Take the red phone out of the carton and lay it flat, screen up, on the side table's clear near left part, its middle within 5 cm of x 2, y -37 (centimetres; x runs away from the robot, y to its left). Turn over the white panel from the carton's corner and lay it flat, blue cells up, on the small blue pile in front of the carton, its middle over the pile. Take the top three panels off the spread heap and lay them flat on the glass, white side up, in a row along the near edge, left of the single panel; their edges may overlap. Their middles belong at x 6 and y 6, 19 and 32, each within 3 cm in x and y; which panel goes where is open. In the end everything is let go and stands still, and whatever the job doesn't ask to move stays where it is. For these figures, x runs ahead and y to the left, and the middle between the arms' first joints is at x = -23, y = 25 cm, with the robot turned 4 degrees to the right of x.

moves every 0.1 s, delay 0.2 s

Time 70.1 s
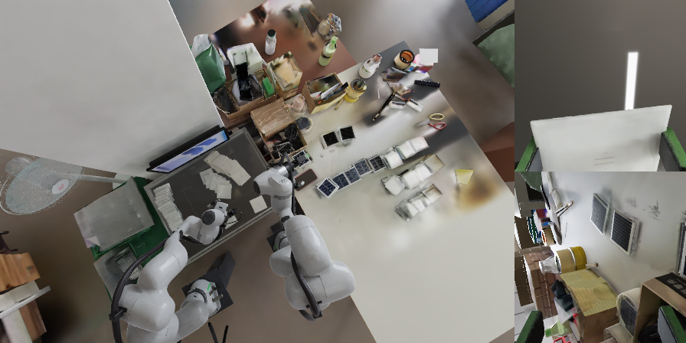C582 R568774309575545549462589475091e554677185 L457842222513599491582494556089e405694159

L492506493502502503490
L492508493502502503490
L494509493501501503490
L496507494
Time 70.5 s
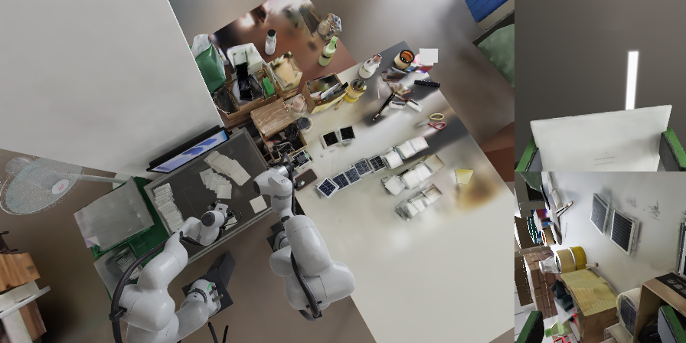C582 R568774309575545549462589475091e554677185 L456843220513599492583494556089e405694159

L497505495
L497503496
L496502497
L497501497502500502514
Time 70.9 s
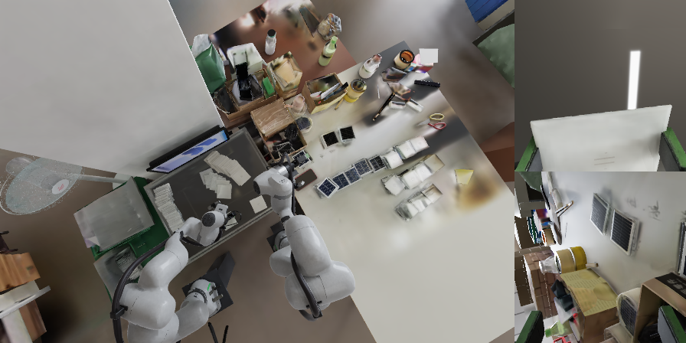C582 R568774309575545549462589475091e554677185 L456845220512599491583494555089e406695160

L498500497
L498499497
L498499498
L497499498
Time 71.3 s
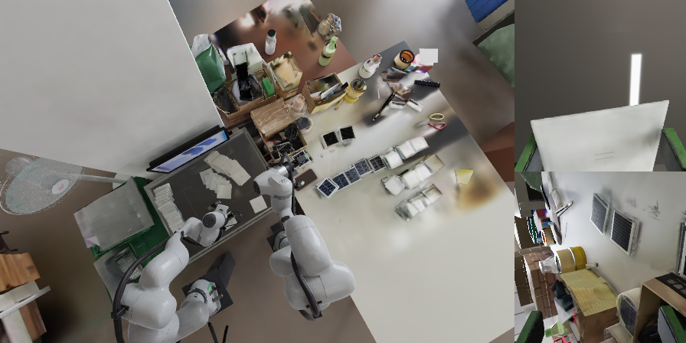C582 R568774309575545549462589475091e554677185 L456846219511599493584494555091e406694160

L497499498
L498499498
L498499499
hold
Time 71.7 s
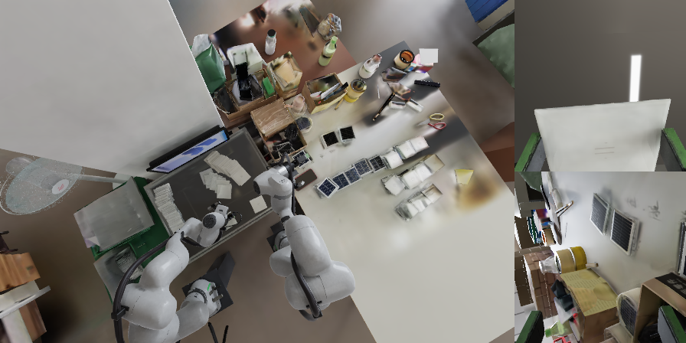C582 R568774309575545549462589475091e554677185 L456846219511599493583495555091e407694160

hold
L500498501
L500498501
hold
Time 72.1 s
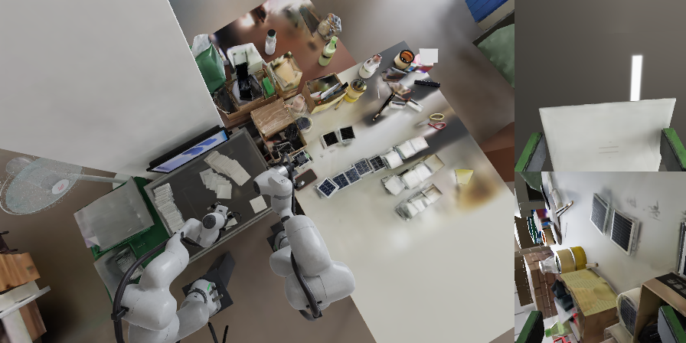C582 R568774309575545549462589475091e554677185 L455845219511599493583495555091e407694159

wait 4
L501486504500497500500
L500473509500494500500
L498466518501488501500
L494465525502483502500
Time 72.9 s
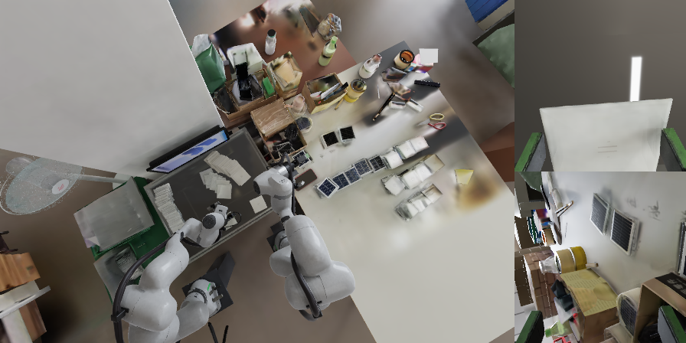C582 R568774309575545549462589475091e554677185 L456843220511599494582494557091e408693158

L492470532502479503500
L492475536502476503500
L494481538502475502500
L494485539502474502500
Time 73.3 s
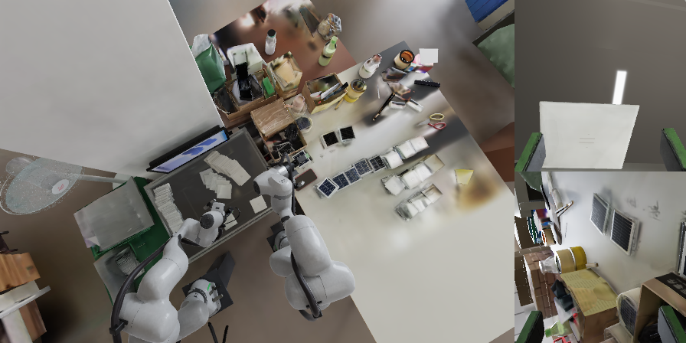C582 R568774309575545549462589475091e554677185 L454834229510600501570492571091e410689153

L494490540501474502500
L494493541501474502500
L493498542501474503500
L492504542501474503500
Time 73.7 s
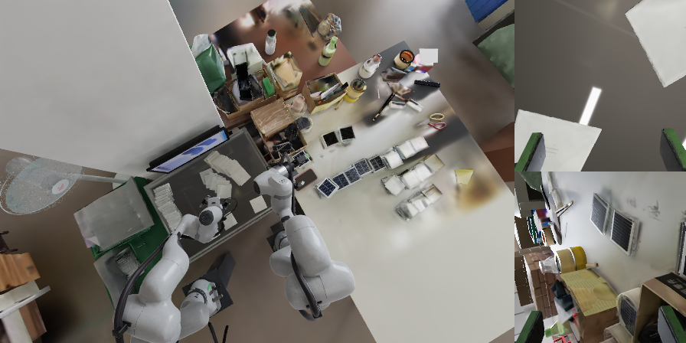C582 R568774309575545549462589475091e554677185 L452829240507599509549489586091e413689153

L493510540501475503500
L493514536500478502500
L494517531499481502500
L494516522498487501500
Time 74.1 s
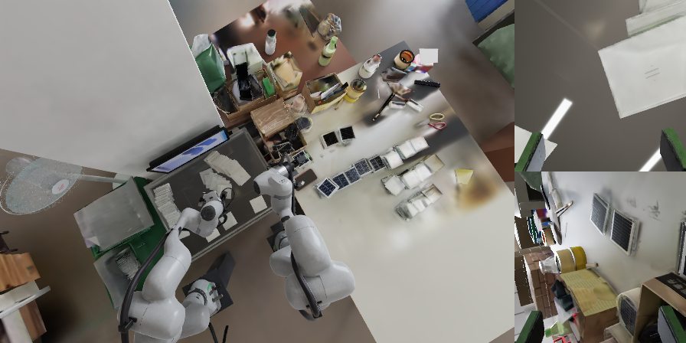C582 R568774309575545549462589475091e554677185 L451826251502599515526485595091e416691156

L494516519498490501500
L494515517498491502500
L493515516498491502500
L494515515498492502500
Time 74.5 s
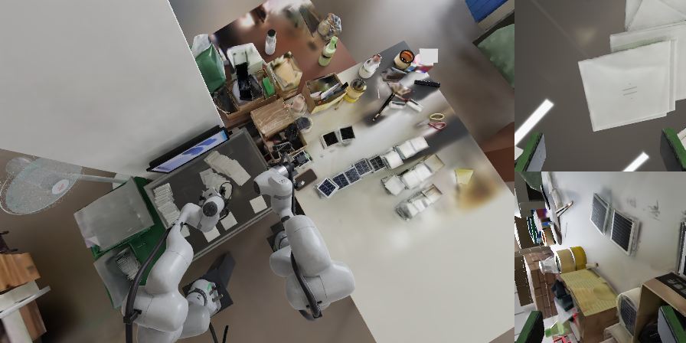C582 R568774309575545549462589475091e554677185 L450827257500599517514483598091e417693159

L494515513498493502500
L493515513497493502500
L493515513497493502500
L493515510497494502500
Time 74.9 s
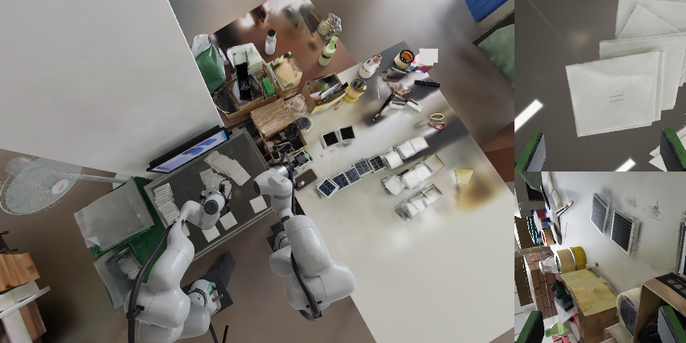C582 R568774309575545549462589475091e554677185 L450828260498598518507482598091e418694161

L494515507497496502500
L494515504497498502500
L494515503496499502500
L494514503496499502500
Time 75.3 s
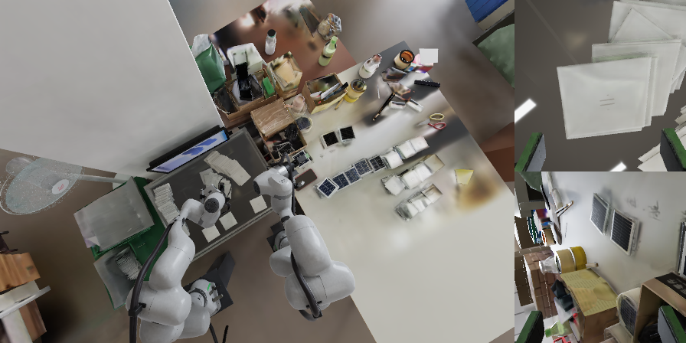C582 R568774309575545549462589475091e554677185 L450828262498598519503481598091e419695162

L495513503497499502500
L498509503
L500505501
hold
